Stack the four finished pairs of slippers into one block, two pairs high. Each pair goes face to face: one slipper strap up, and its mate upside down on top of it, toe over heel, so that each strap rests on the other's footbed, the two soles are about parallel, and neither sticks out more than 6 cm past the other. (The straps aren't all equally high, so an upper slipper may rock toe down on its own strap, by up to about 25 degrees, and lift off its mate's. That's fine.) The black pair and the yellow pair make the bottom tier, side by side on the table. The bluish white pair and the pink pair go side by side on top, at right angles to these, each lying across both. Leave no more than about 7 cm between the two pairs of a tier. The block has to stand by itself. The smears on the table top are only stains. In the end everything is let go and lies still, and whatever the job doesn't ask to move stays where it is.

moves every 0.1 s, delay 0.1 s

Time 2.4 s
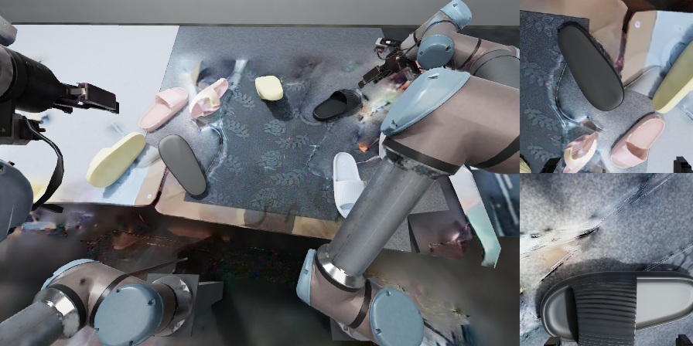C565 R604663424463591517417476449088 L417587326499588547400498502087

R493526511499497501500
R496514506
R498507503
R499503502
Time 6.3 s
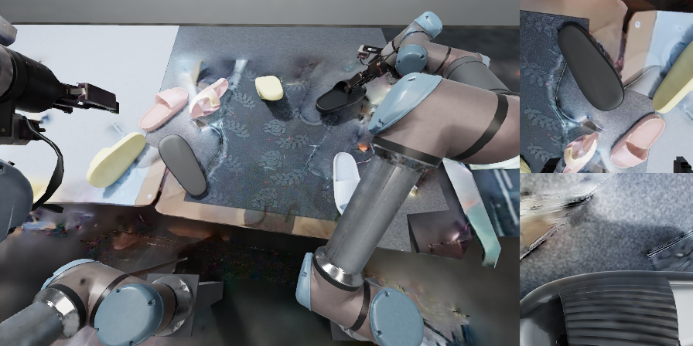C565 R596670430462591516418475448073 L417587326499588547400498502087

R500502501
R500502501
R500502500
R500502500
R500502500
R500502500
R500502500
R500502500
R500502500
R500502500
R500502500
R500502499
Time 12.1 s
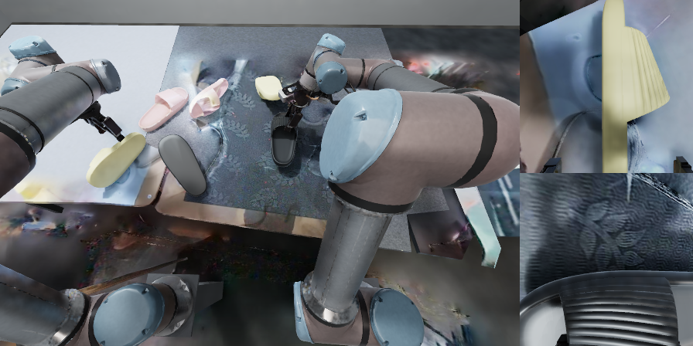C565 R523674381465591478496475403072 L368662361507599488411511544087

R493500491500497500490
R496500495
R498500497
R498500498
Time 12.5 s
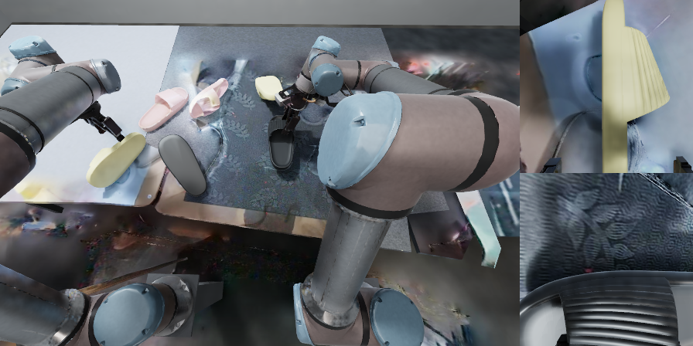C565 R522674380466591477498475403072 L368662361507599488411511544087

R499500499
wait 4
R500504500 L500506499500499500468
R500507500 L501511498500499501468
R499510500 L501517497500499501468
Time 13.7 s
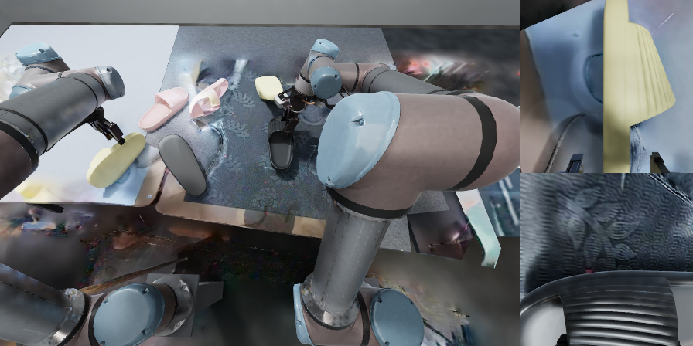C565 R522676379466591477498475403072 L369667360506599489411510544055

R500514500 L502523497
R499515500 L502525497
R499512500 L502521498
R499514500 L502520498
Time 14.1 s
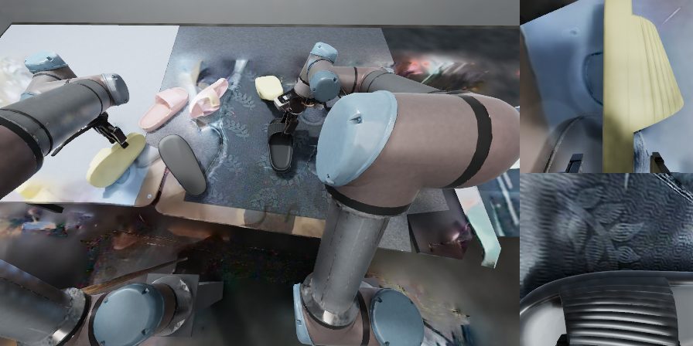C565 R522679379466591477498475403072 L369672360506599488411511544056

R500515500 L501519498
R500513499 L501515499
R500510499 L501511499
R500508499500500500516 L501508499500500501460
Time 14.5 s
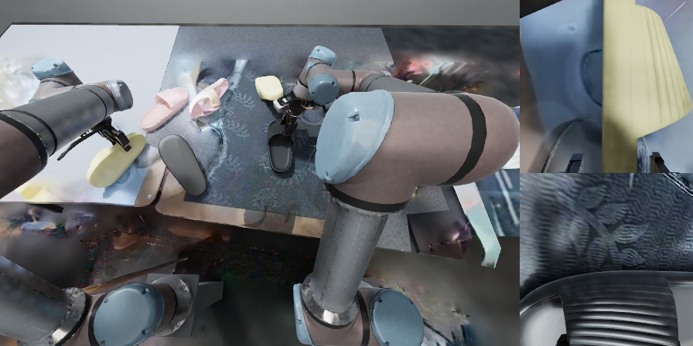C565 R521682379466591477498475403072 L369676359506599488411511544056

R500506500500500500516 L501505500500500501460
R500504500500500500516 L501504500500500501460
R500504500499500500516 L500503500
R500503499499500500514 L500502500500500500460
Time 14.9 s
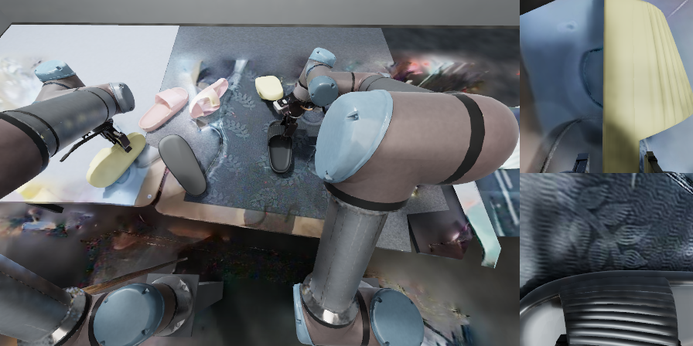C565 R521682379466591477498475403081 L369677359505599488411510544039

R500503499 L500502500500500500468
L500501500500500500483
L500501500500500500483
L500501500500500500484
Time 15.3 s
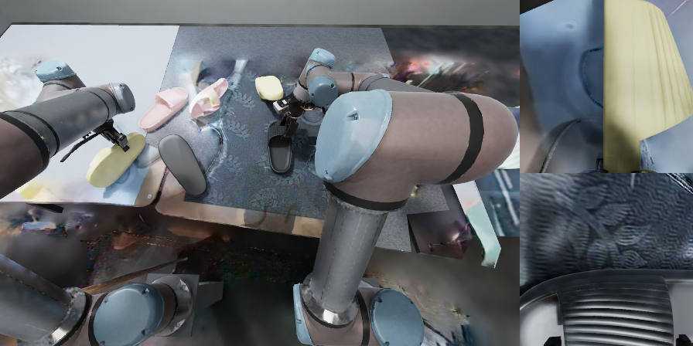C565 R521683379466591477498475403088 L369677359505599488411510544016

hold
R503494502 L500494500
R505487504 L500487500
R512468508 L500466500
R519451513 L500446501
R519441506 L515432499502507498490
R517438497 L530423497504515496490
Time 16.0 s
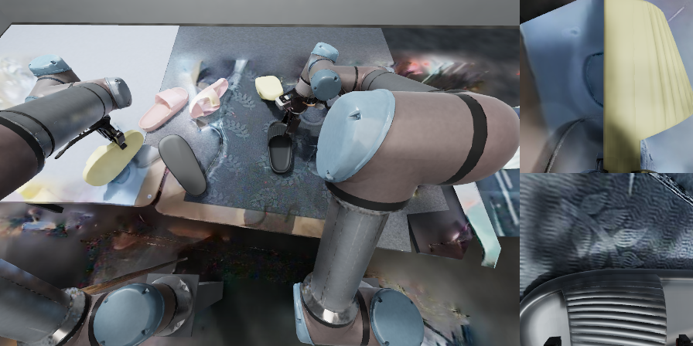C565 R523677381466591476498474403088 L369671359505599488411510544016

R513438488 L545420496505522494490
R509453488 L539438496505519494490
R507454485 L544438495505522494490
R505467489 L532455497506537494490
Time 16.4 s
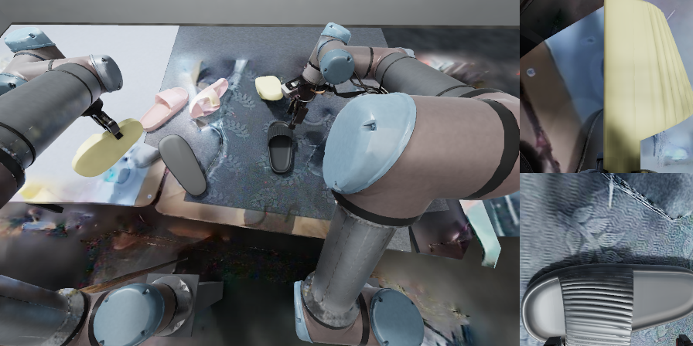C565 R527664379466591476498474403088 L378654358508599490418512556016

R504477492 L523468498507554493490
R503485495 L513481499508569493490
R502491498 L507490500509579493490
R501495499 L503494500507563495490
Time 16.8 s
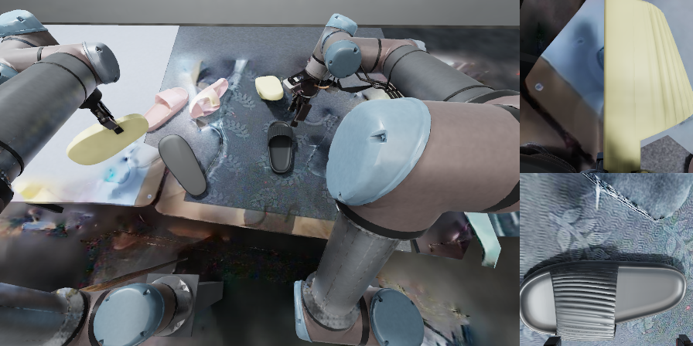C565 R528658377466591476498474403088 L384645357510599492447512584016

R501497500 L502496501505544496490
R501497500 L501498501503526498490
R501497500 L501499500501513499490
R501497500 L501499500501506500490
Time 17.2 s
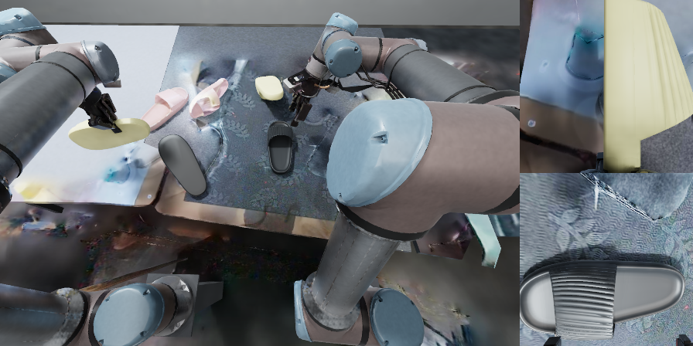C565 R528658377466591476498474403088 L384644357510599492487509599016

R501497500
R501498500
R501498500
hold
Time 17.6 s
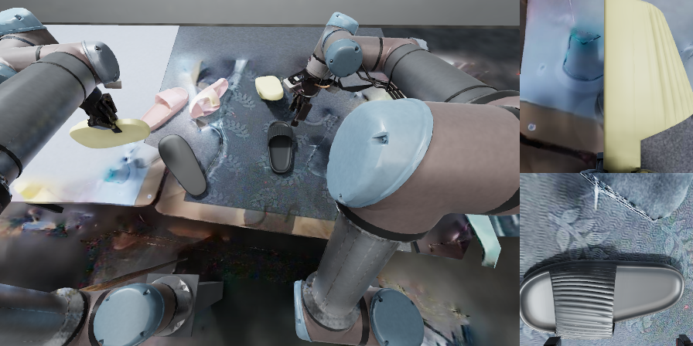C565 R528657377466591476498474403088 L384644357510599492491508599016

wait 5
L504499501500502499490
L517497504502508497490
L537494507505516494490
L560490510509527490490
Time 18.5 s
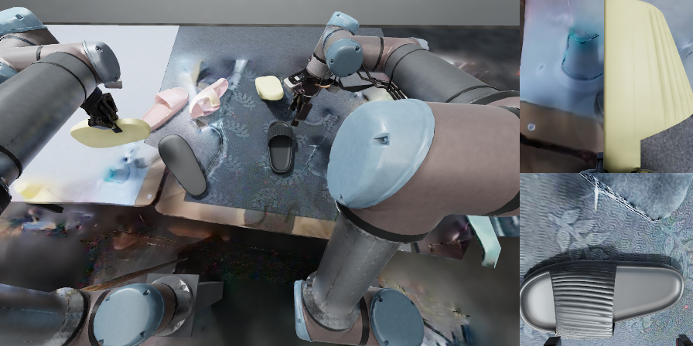C565 R528657377466591477498475403088 L386644358510599493493508599016

L584487511512537487490
L604483509516547484490
L621479504519554482490
L632475497522559481490
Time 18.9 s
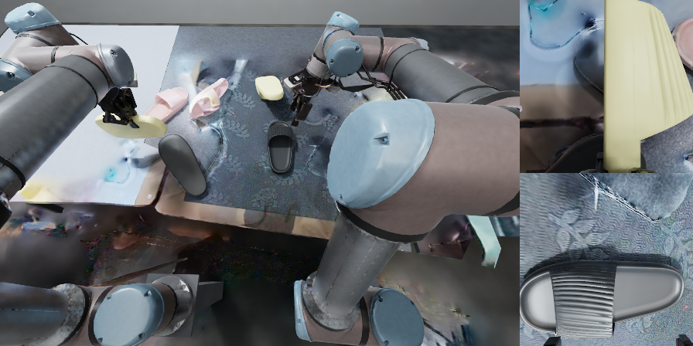C565 R528657377466591477498475403088 L404641360519598498522498598016

L603480495518547485490
L605478488519548485490
L605476481520549484490
L610473474522552483490
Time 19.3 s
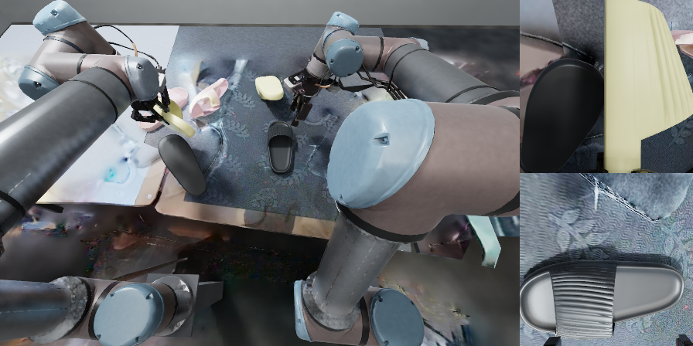C565 R528657377466591477498475403088 L432636359533594503559477577016

L609472469523552483490
L599473466522548484490
L582477468519541486490
L560483474514531489490
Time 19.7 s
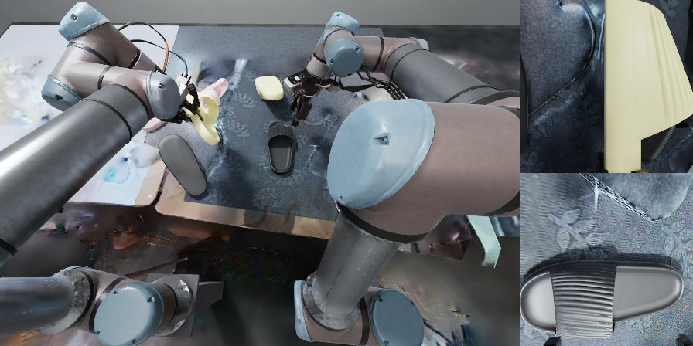C565 R528657377466591477498475403088 L460628352548588502581455536016

L539489482509520493490
L522493489505511495490
L512496494503506497490
L506498497501503499490
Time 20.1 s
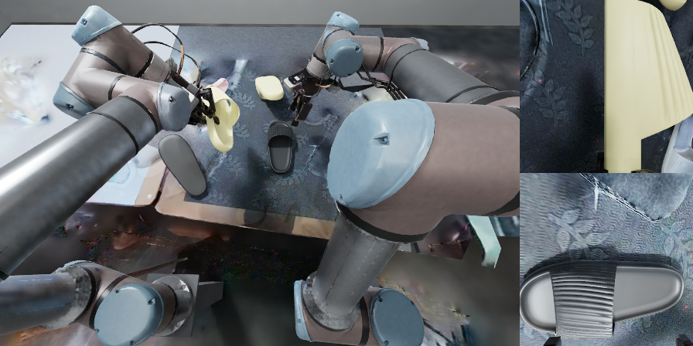C565 R528657377466591477498475403088 L469626348553585500583448519016

L503499499
hold
hold
hold
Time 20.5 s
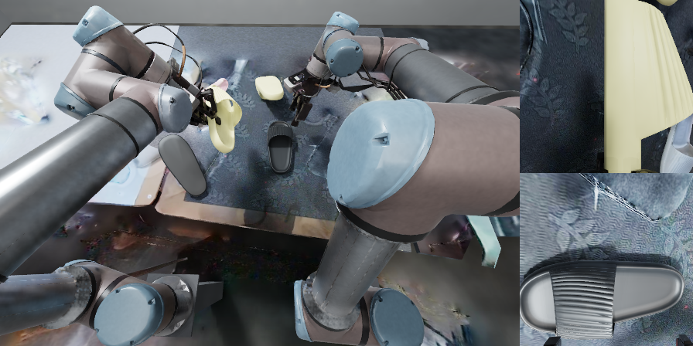C565 R528657377466591477498475403088 L469626347554584500583447518016

R496498500500499501500
R487491499498497506500
R472481498497494512500
R456469497495490519500
R442455496493487526500
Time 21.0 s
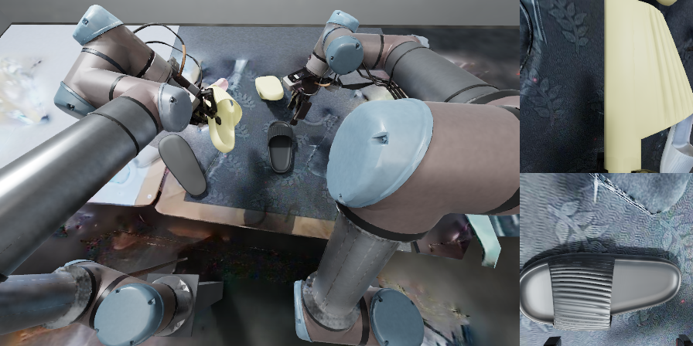C565 R525655376462589475502473404088 L470625347554584500583447518016

R431442496493486532500
R424431496493487536500
R423424498493489538500
R426421500495491537500
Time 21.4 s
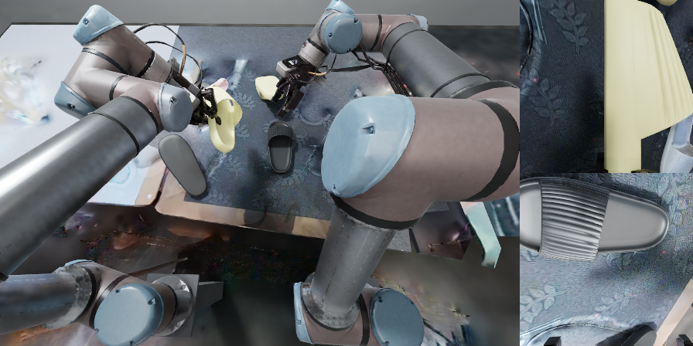C565 R510642375445576465519471406088 L470626347554584500583447518016

R434425502496494534500
R445434504497496528500
R459450504498498521500
R473467503499499514500
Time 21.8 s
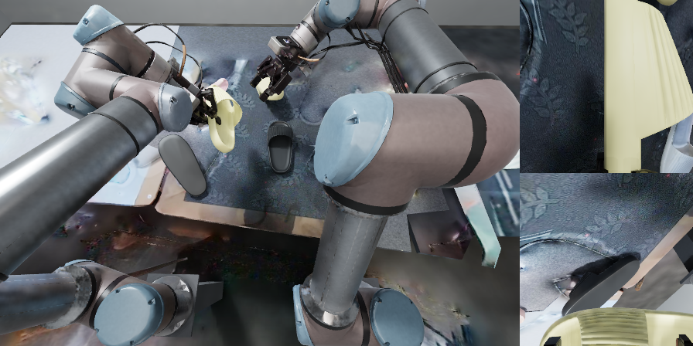C565 R492622376427554458534475409088 L470626347554584500583447518016

R484481502499500508500
R492491501500500504500
R496496500
R498499500
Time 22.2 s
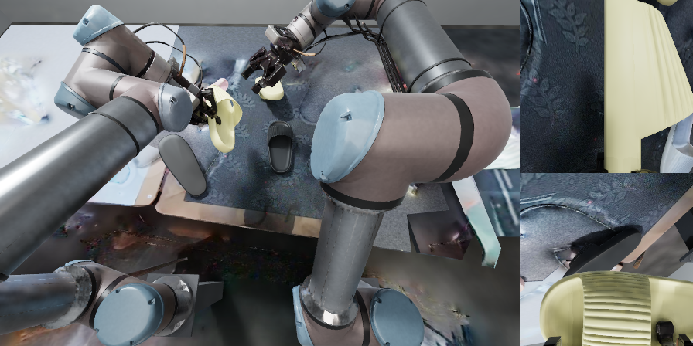C565 R489618376424549458536477409088 L470626348554584500583447518016

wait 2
R495503497
R490506495499500500500
R486509492
R484510490
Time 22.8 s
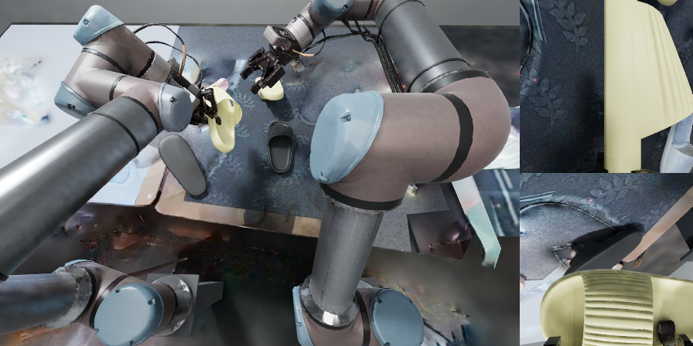C565 R487618376424549458536477409088 L470626347554584500583447518016

R483510489
R483510488499501500500
R487508491
R488507491
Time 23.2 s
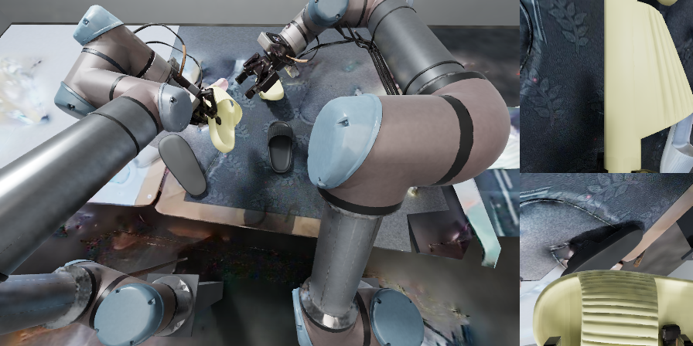C565 R483621374424549457536476410088 L470626347554584500583447518016

R489507492
R489507492
R489507492
R489507493499500500500
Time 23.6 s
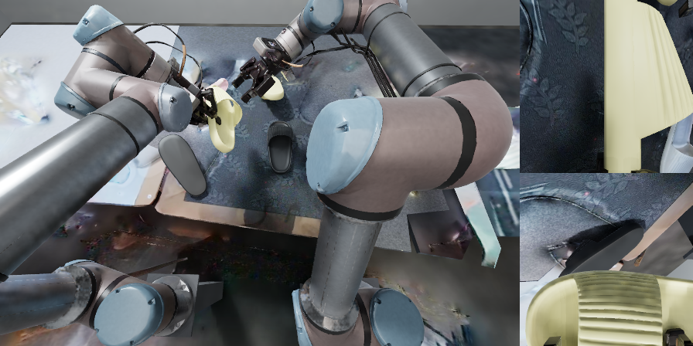C565 R481623372424549457535476409088 L470626347554584500583447518016

R490506493
R491505494
R492505494
R493504495
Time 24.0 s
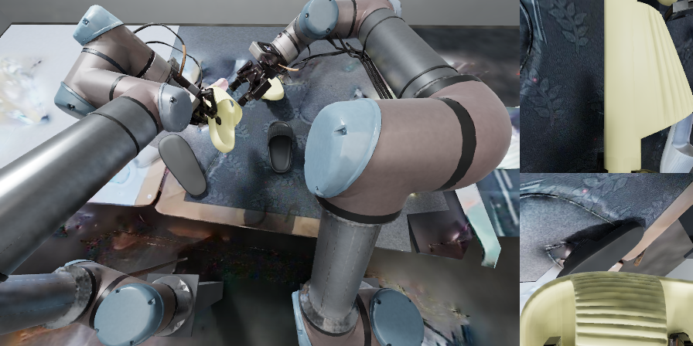C565 R478625370424548457535475410088 L470626347554584500583447518016

R493504495
R494503495
R495503496
R495503496
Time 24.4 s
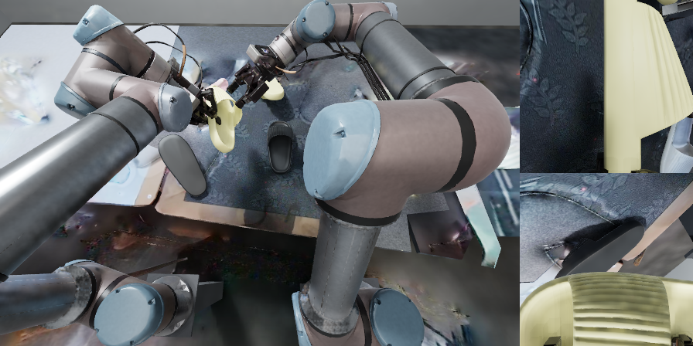C565 R477626369424548457535475410088 L470626347554584500583447518016

R496502497
R496502497
R497501497
R497501497
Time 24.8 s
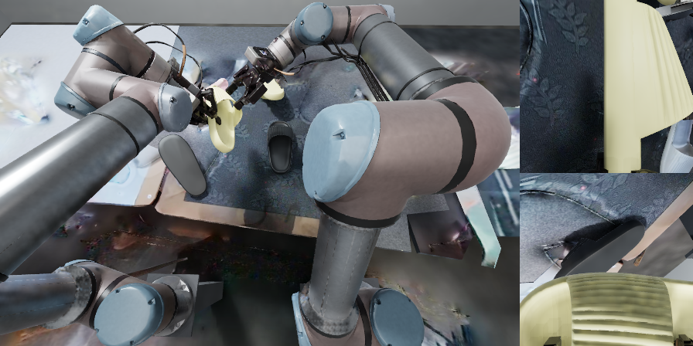C565 R475626369424548457535475410088 L470626347554584500583447518016

R497501497
R497501498
R497501498
R497501498
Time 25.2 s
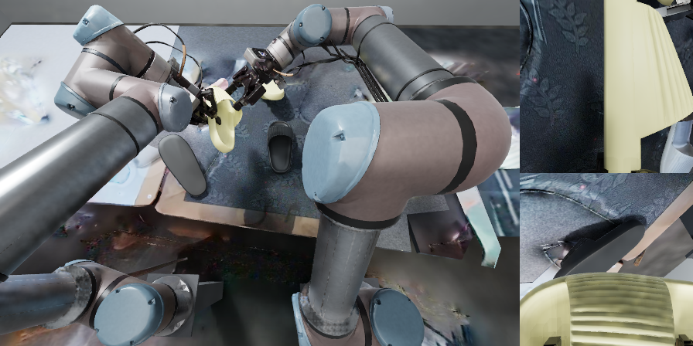C565 R475627368424548457535475410088 L470626347554584500583447518016

R497501498
R497502497
R497502497
R497501498
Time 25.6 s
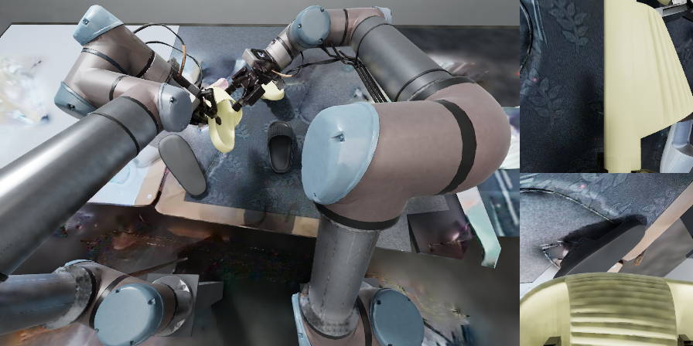C565 R474627368424548457535475410088 L470626347554584500583447518016

R498500498
R498500499499501500460
R499500499499501500460
R499500499500501500460
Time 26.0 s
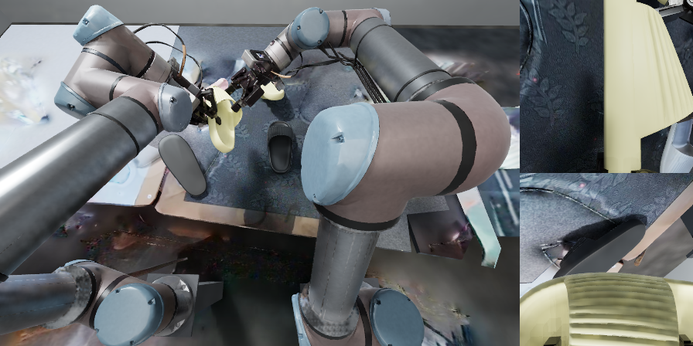C565 R473628367423548457535475410088 L470626347554584500583447518016

hold
R500500499500500500460
R500499499500500500460
R500499499500500500460
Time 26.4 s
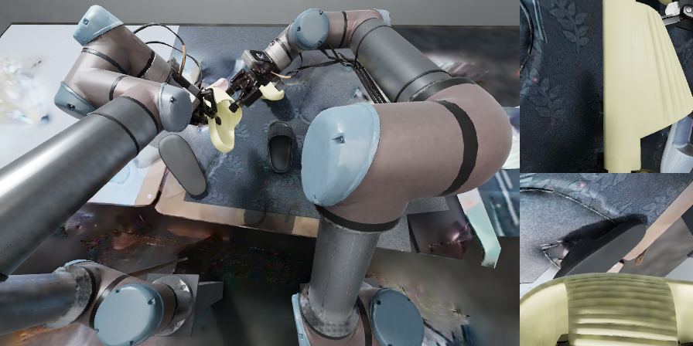C565 R473628367423548457535475410072 L469626347553585500583448518016

R500499499500500500460
L500500500500500499534
L500499500500500499534
L500499500500500499534
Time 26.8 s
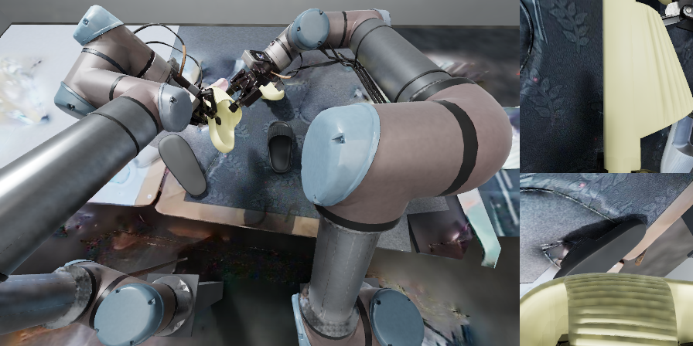C565 R473628367423548457535475410072 L469626347553584500583447518016

L500499500500500500534
L496494500500500500530
L492487500500500500514
L479467500
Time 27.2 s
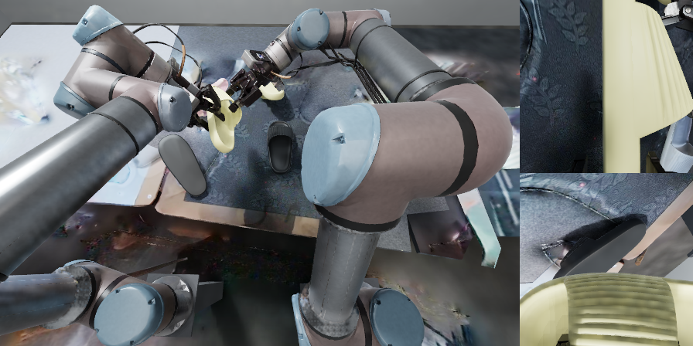C565 R473628367423548457535475410072 L469625347554584499583447518050

L467449500
L471454500
L478465500
L487478500
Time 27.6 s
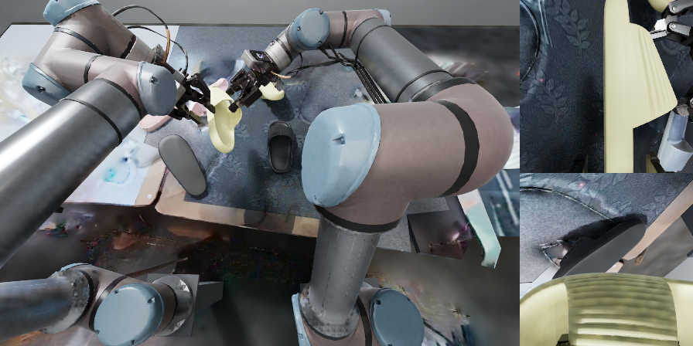C565 R473627367423548457535475410072 L463616347554584500583447518050

L493489500
L497495500
hold
hold
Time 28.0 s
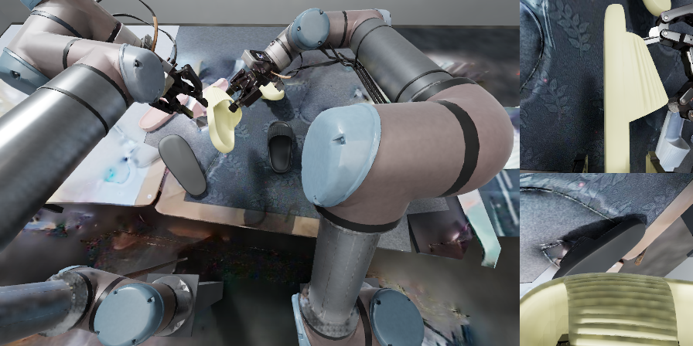C565 R473627367423548457535475410072 L461612347554584500583447518050

L502502500
L502503500
L502503500
L502503500
L502503500
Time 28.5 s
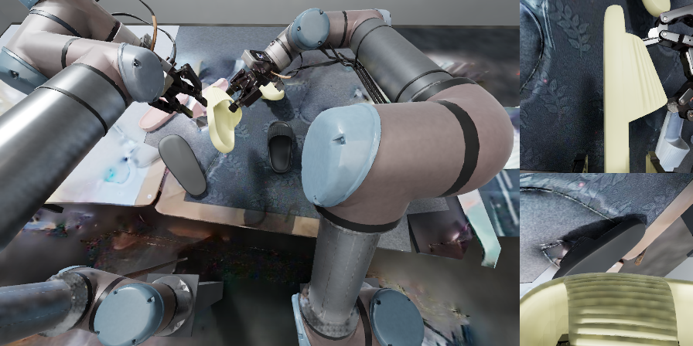C565 R473627367423548457535475410072 L460611347554584500583447518050

L502503500
L502502500
L501502500
hold
hold
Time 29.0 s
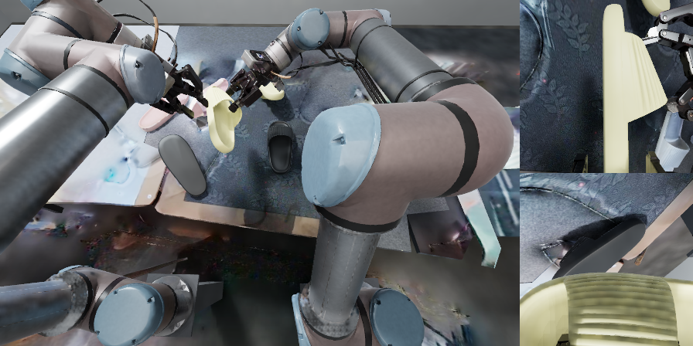C565 R473628367423548457535475410072 L461612347554584500583447518050

hold
R500505499499499499490
R501516497499497493490
R504533494498495485490
R508552493498494475490
R513569495500493465490
R519582501502494457490
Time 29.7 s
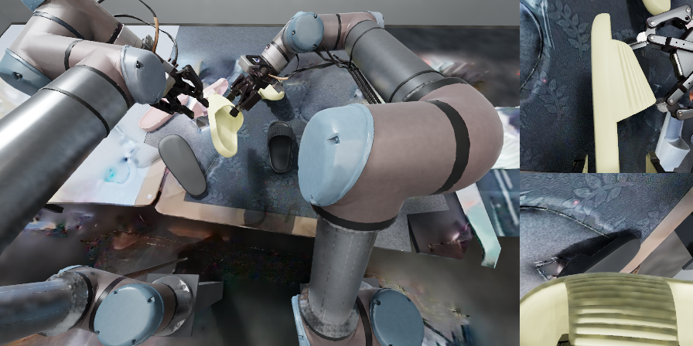C565 R474634366431555454535470411071 L461612347554584500583447518050

R524589510505497451490
R527590520509500448490
R529584530513504448490
R528574537517507450490
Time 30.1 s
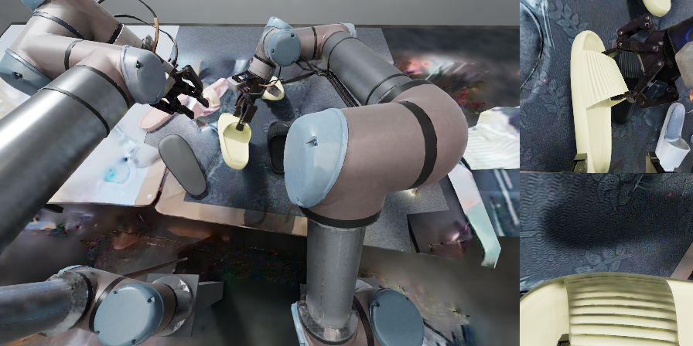C565 R479655367459578453525461412071 L461612347554584500583447518050

R525561541519509456490
R521546539519509464490
R515532532515508473490
R509519522511505483490
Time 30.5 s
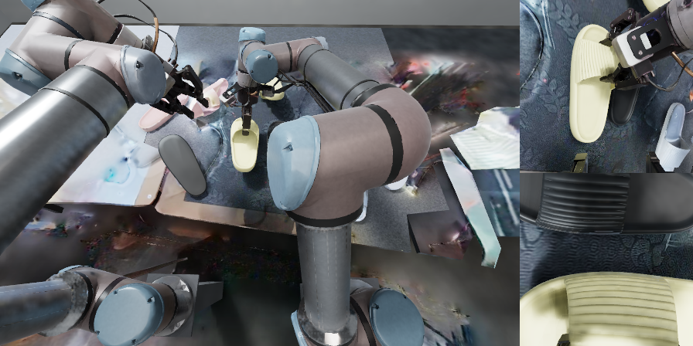C565 R486671375490594467505468406071 L461612347554584500583447518050

R505511513506503490490
R502505507503502495490
R501503503
R501501502
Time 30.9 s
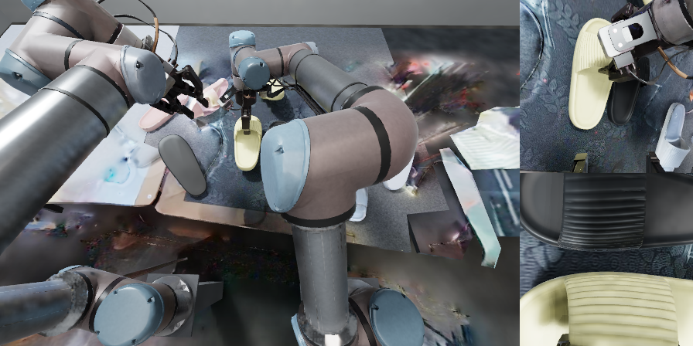C565 R487674379499597474499474403071 L461612347554584500583447518050

hold
hold
L500506498500499502500
L501523494498497506500
L501548486495494512500
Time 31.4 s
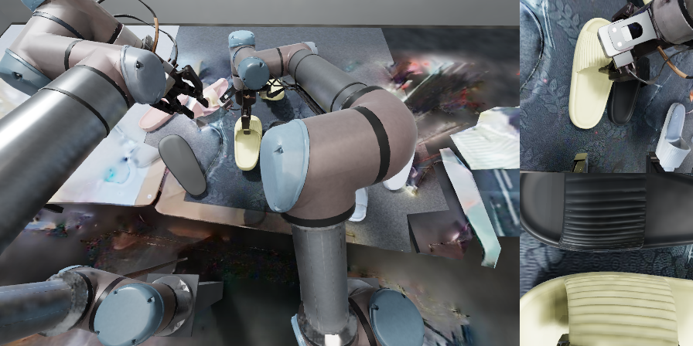C565 R487674380500597474498474403071 L461613347554584500583447518050

L500575477493491518500
L495599467492487525500
L489616459494483530500
L480624453497480534500
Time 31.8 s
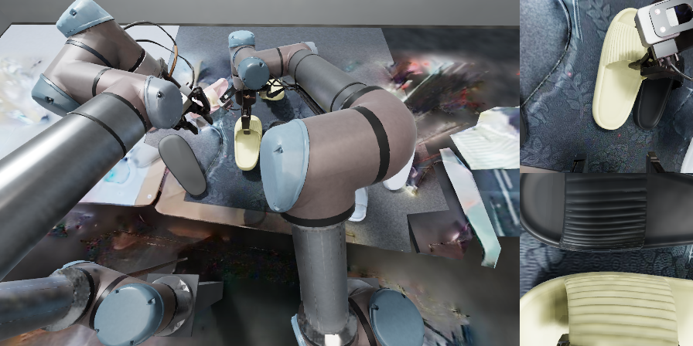C565 R487674380500597474498474403071 L461628343542591498588460527050

L482597462499484527500
L475593461502483528500
L468587461506483527500
L462584460509482528500
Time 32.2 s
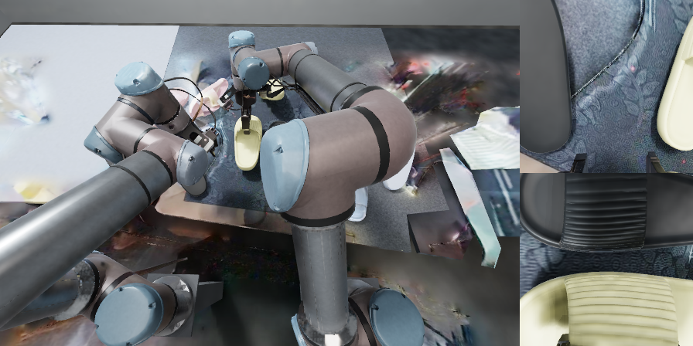C565 R487674380500597474498474403071 L456655333517598501590484541050

L459577462511483526500
L460562468512485522500
L468545477511489516500
L478528485508493511500
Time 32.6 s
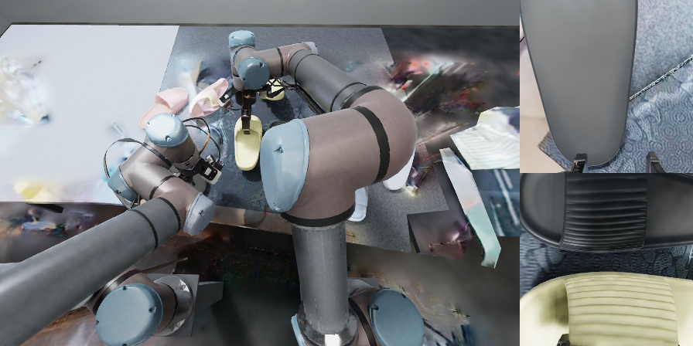C565 R487674380500597474498474403071 L447673324495599510585499552050

L487516492505496506500
L493508496502498503500
L497504498
L499502499
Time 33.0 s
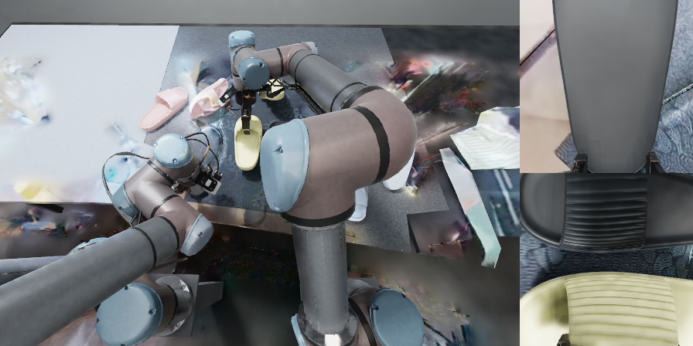C565 R487674380500597474498474403071 L443679321488598514583502556050

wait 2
R499506500501500500490
R499512500502500500490
R498518500503500501490
R498522500
